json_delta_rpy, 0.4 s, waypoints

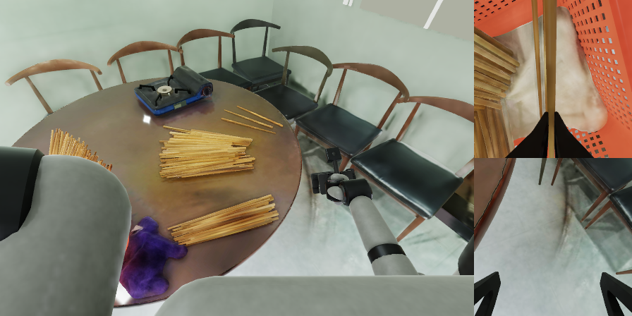R 585 -269 30, 73 -11 -67, 2 -98 18, 89. L 266 486 157, 2 -8 -100, -93 -36 1, 5. Base. Camera 64 61 662, 70 -1 -71, -1 -100 1

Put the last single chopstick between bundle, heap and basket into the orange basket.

{"left": {"position": {"x": -2.8, "y": 7.7, "z": -0.5}, "rotation": {"roll": 0.5, "pitch": -0.2, "yaw": -0.4}, "grip": 0.00}}
